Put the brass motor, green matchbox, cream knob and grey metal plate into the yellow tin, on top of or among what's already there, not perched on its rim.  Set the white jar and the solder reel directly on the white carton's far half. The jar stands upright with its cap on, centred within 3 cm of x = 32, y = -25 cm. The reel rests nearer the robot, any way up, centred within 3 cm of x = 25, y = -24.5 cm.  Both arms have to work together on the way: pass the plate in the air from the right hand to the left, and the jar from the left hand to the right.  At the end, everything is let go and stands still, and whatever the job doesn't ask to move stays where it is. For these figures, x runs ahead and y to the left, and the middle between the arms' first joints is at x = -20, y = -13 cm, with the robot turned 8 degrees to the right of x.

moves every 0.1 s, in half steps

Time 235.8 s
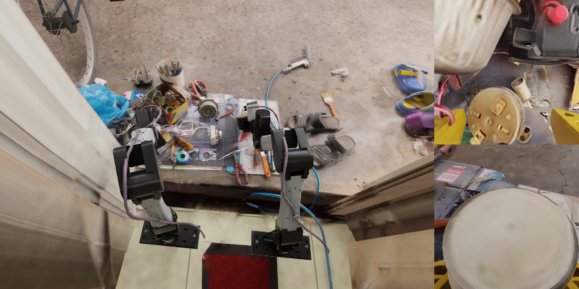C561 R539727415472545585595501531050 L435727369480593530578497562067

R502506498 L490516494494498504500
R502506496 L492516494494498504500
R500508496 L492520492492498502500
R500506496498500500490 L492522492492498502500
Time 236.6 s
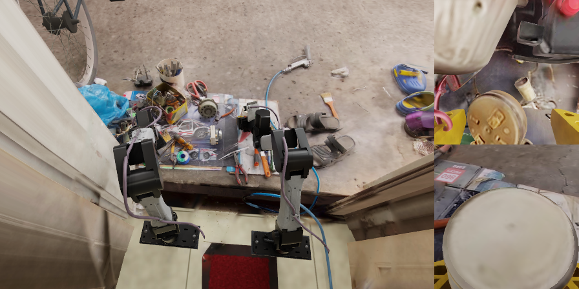C561 R539727415472545585595501531050 L435728368479594528578498563067

hold
hold
hold
hold
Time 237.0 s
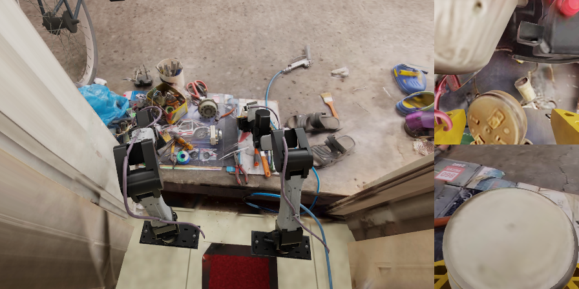C561 R539727415472546584595502531050 L435728368479594528578498563067

hold
hold
L496498500500500502505
R502500498 L492492500502500502505
L488488499504500504500
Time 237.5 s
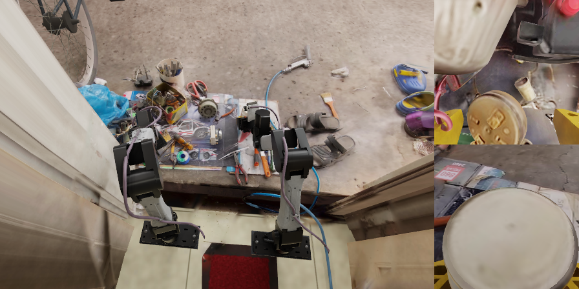C561 R539727415472546584595502531050 L435728368479594528578498563071

R502500496 L484484499504500506500
R502500496 L484484499504500506500
R502502496 L486488499504500506500
R502504496 L488490499
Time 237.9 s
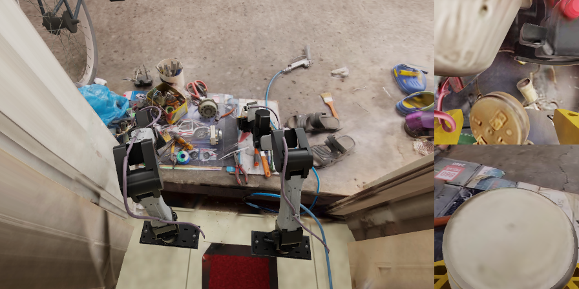C561 R539727415472546584595502531050 L434728368479594528578498563071

R502504494 L488496497500500504500
R502506494 L490502492
R502506494 L490504492498500502500
R502508494498500498490 L492510490494500502500
R502510494 L492516490494500502500
R502508494 L492516490494500502500
